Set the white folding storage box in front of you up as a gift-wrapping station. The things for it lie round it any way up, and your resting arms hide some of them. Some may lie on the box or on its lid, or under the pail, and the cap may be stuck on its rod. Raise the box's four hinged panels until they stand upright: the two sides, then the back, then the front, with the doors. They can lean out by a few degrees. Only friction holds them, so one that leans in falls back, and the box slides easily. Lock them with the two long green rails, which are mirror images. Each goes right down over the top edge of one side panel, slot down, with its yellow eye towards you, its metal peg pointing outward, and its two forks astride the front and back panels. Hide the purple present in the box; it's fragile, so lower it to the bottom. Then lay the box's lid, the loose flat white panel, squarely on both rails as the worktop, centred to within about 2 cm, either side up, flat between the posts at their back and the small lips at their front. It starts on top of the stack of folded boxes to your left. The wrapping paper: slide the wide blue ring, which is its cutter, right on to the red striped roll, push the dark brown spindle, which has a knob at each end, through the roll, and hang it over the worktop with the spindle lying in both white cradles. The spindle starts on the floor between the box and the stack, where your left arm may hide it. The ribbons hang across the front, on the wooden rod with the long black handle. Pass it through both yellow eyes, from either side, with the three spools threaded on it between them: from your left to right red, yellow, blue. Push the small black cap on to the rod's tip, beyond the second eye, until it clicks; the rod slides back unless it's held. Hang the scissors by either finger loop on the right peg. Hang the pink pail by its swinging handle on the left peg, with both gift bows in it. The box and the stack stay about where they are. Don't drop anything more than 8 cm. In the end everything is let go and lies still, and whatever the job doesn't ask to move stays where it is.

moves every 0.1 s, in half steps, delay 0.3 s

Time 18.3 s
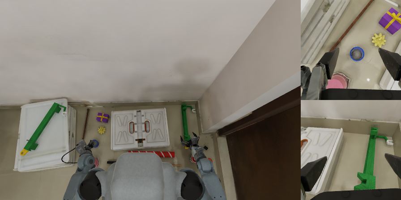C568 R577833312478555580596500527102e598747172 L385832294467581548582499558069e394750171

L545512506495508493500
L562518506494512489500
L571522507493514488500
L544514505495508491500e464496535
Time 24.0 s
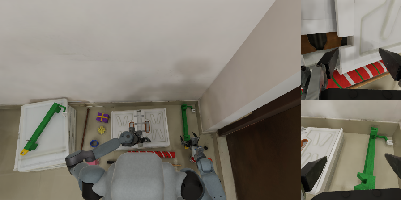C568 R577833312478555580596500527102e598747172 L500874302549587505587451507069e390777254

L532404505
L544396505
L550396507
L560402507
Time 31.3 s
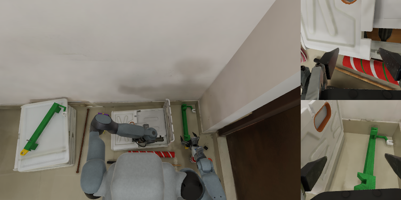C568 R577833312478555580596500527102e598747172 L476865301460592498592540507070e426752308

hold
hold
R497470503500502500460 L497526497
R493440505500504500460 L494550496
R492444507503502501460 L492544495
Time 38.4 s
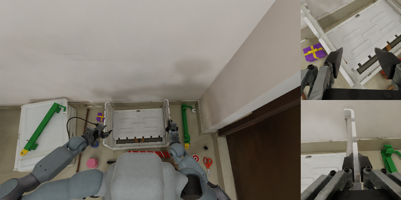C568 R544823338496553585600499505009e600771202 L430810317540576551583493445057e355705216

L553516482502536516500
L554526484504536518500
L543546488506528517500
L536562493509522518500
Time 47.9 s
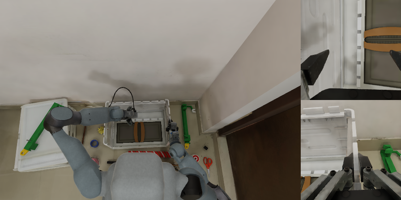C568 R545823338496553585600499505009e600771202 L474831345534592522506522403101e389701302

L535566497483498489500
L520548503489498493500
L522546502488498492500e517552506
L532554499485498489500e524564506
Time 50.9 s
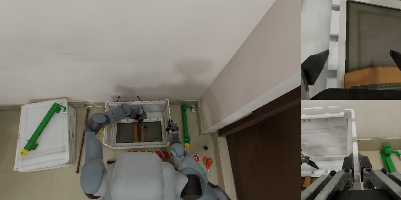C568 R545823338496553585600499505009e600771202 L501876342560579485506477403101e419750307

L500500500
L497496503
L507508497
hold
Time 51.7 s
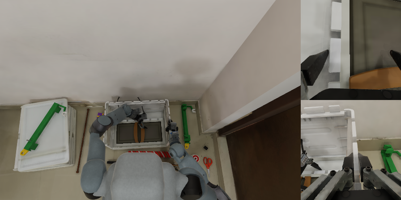C568 R545823338496553585600499505009e600771202 L501883343560579484505477403102e425756305

hold
L500498504503500503500
L499500509508498503500
L500508504
L499518496
L497524499
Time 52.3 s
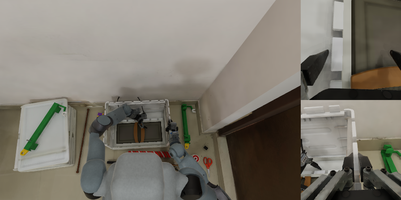C568 R545823338496553585600499505009e600771202 L500882344559579486506479402102e425755305

L497522499
L497514493498500501500
L501508485496500500500e498514490
L504496483e487506494
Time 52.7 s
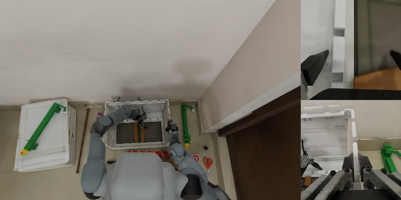C568 R545823338496553585600499505009e600771202 L500885344559580487506480402102e426757304

L504488488496498500500
L501472491
L503462490
L504444483496502500500
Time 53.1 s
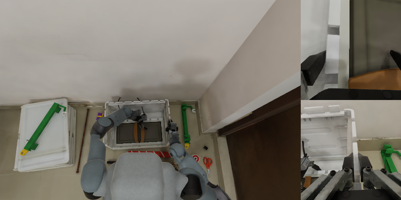C568 R545823338496553585600499505009e600771202 L501886342559579486506478403102e425758303

L505434479493502498500
L508418469489502498500e446460503
L507406463482502498500e446460499
L511398455478504498500
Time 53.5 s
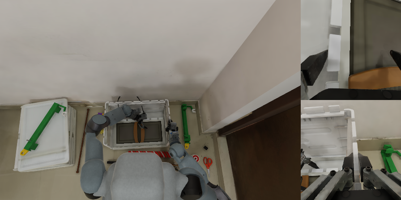C568 R545823338496553585600500505009e600771202 L500877342559579485507477403102e418752306

L511402449475504497500
L510404443473504497500
L509406439473502497500
L510412430480502499493e455472487
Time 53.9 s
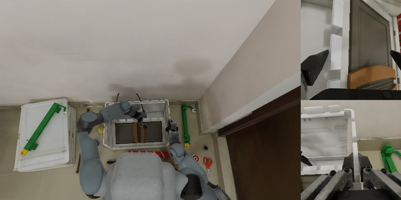C568 R545823338496553585600500505009e600771202 L500858337559577476507466406102e408742306

L508418426489504498493e447474479
L510424419497504497485
L508428414504502499488
L507446412515504499472
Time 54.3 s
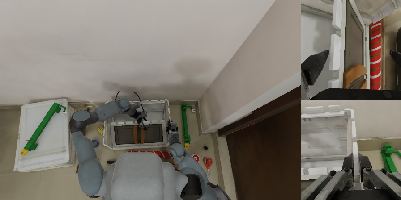C568 R545823338496553585600500505009e600771202 L501840327560572465507452413099e400735305

L509464411521504499477
L509474422519504499484
L507478423521504499490
L507484427522502500494e469482475
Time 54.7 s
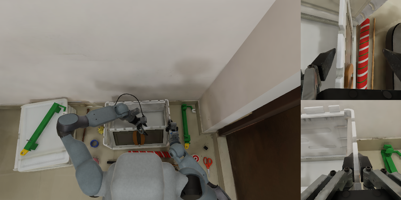C568 R545823338496553585600500505009e600771202 L501829313559575471508459409075e388729299

L506486425517504500500e478482483
L504490443513504499500
L503494458508502499500
L503496463506502500500
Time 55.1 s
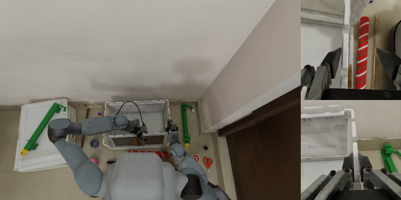C568 R545823338496553585600500505009e600771202 L501827302559579482508472404062e380727293

L502498465506502500500e499486503
L500500472504500500500e503482507
L500500477504502500500
L501498480
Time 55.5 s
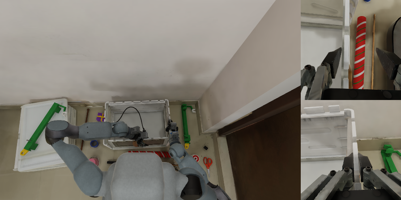C568 R545823338496553585600500505009e600771202 L502825293559580488506481402061e378726290

L501498480504500500500
L500500483
L500500478502500499500e506484511
L500500489e509482514
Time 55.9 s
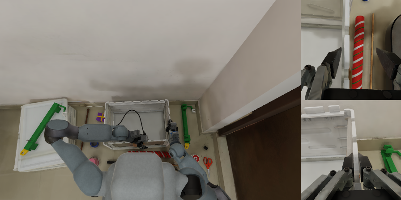C568 R545823338496553585600500505009e600771202 L502825289559580491506484401061e378724291

L498500494
hold
hold
hold
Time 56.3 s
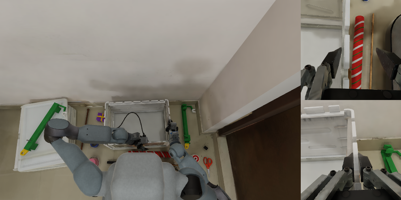C568 R545823338496553585600500505009e600771202 L502825287559580492506486401061e378722292

R500500500500500500537 L500470504
R500500500500500500537 L498442511
R496498500500500500530 L501446513
R497476497501500502511 L475468520506502504489
R498456494 L449478528507502508489e480446482
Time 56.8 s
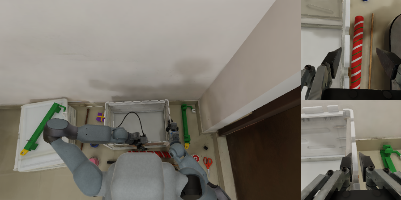C568 R545823338497553585600499505024e600771201 L502822287559581492506485401061e378720291

R502442493 L439478538508500510492e478440476
R499462496 L464488522505500507500
R524482506493502509525 L462496523505500507500
R552496513487504518525 L444498528507500508500
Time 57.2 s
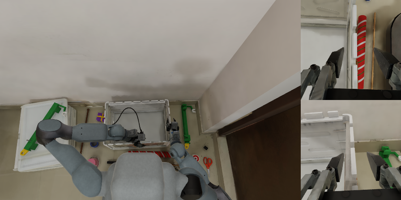C568 R546818337497553585600499504044e601770201 L496815292556583494506489401052e374712288

R571488523491506516518e539464507 L433498538510498509500
R547494512493504509505e534470511 L455500523505498507500e492464484
R547506512490504508500 L455500523505500507500e495464487
R552520513485504512500 L442500533508500510500
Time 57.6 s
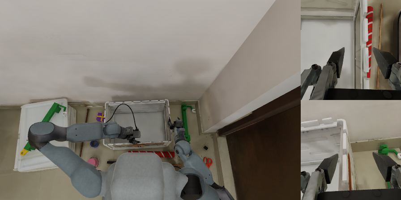C568 R551814339494557582600507502065e604767201 L487814297552585498506494400050e370707284

R569524519485506512500 L432498541508498510500
R547516512490504508500e537466524 L454498526505500507500
R537532507489502500500e541464536 L453500528507498506500
R529556502483498496500 L442500533508498510500
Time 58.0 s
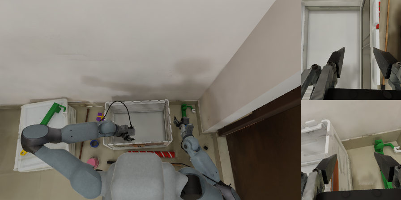C568 R563817341492564576599517497069e610762204 L475813303547588502506499400050e367701278

R530570501480498497500 L433498538508498510500e489476470
R522546502487498499500e524480536 L455498528507500506500e496476484
R517548500488498496500e526476541 L450500525507498508500
R518562497485496493500 L440498527508498510500
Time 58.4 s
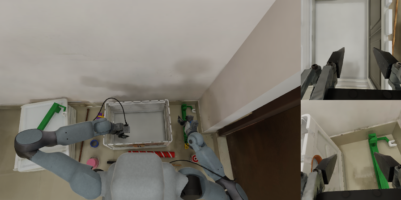C568 R571823343492570571598517494069e615758209 L466813308543590506507504400050e364699272

R519576495481496494500 L431498532510496509500
R515552499486498497500e512492538 L452498525507498508500
R513552499486498497500e514488544 L450498515509496507500
R521562499485496493500 L437496513514494510500
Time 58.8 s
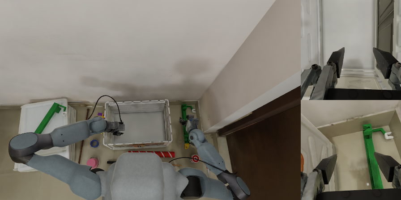C568 R576836343494578562599513494069e619756217 L454813314537592512506511401050e362695266

R522574496481496494500 L430498507517492511500
R511552496486498497500e503498537 L456496504511496507500
R515550499488498496500e506492545 L456496497511494507500
R521562499485496493500 L439494504517494511500
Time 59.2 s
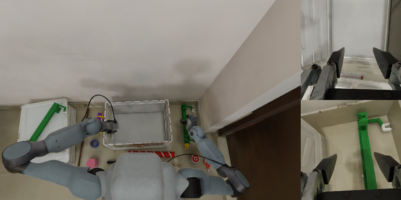C568 R580847343496585553600508495069e620756225 L441812319530593522508521403050e358698255

R522574496481496494500 L435496497518492508500
R512552498486498497500 L459496498513494506500
R515544499490498495500e501494542 L459496498512492504500
R512548498488498496500e502490551 L439492504519492510500
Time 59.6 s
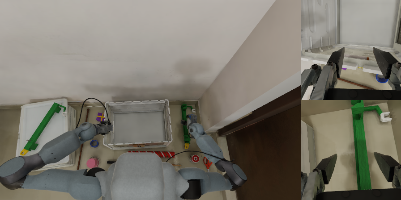C568 R584857343498589545600504496069e619758232 L431812319523592531510530405050e354705240

R520554497485498495500 L432496500521490509500
R512536498490498497500 L461496498513494506500
R499516496 L456498495510494505500e517506444
R497504497e513476523 L439494502519494510500e523504431
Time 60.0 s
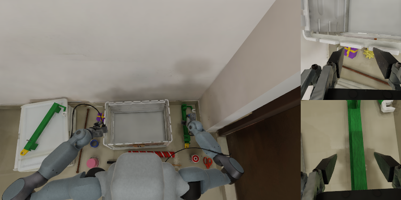C568 R587869343501593535600501497069e618759241 L417811320514588546512544411050e357723216

R495502498e516470526 L425498499519490512500
L456500495511494507500
R497502497 L452498499513494506500
R496502495 L435494503519492510500
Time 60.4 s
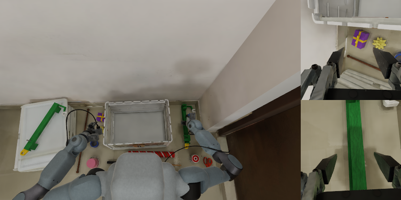C568 R588872343501594533600500497069e617758245 L406810321507582556513555418050e361727202

R497502497e510478520 L420500498519488512500
Re511474524 L450500498511494507500
L449502496511494507500e512488476
L434496501519492510500e515486471
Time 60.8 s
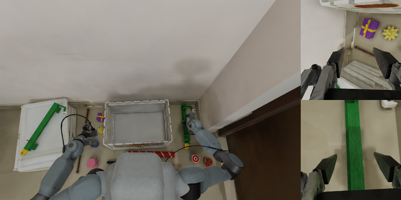C568 R588872343501594533600500498069e618757246 L397809321500576565513564424050e366728192

L421502494518490513500
Re506484515 L448504494509494507500
Re506480517 L449504496511494507500
L434496501519492510500
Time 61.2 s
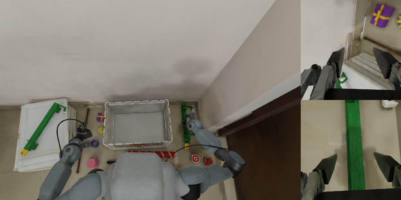C568 R588872343501594533600500498069e620753249 L385808322493567574512574434050e370727185

L419502496519488512500
L448504498511492507500e502498495
L450504498511494507500e498496501
Re504484516 L434496499517494511500
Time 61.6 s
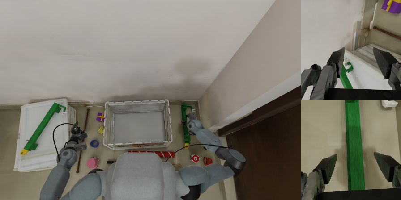C568 R588872343501595533600500498069e621751251 L372807322484556581509583445050e374728180

Re504482518 L420504492517490511500
L447504495511492507500
L448508494513492506500
L436506494518492508500
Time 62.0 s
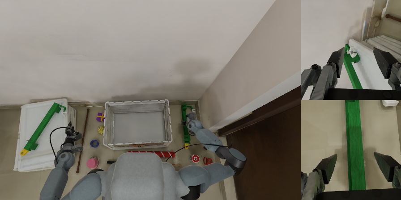C568 R588872343501595533600500497069e621750252 L360806323477545586506589455050e376730178

L419514488519488510500e503524507
Re502488512 L443510491511492507500e497512510
Re503486514 L446516488510492505500
L437512487517490506500
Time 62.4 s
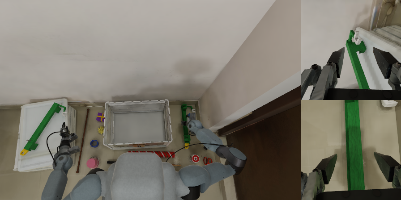C568 R588872343501595533600500498069e621749253 L350807322471535589504594465050e378734177

L424524480517488506500
L445520484510492505500
L445518484512490504500
L439516485517490504500
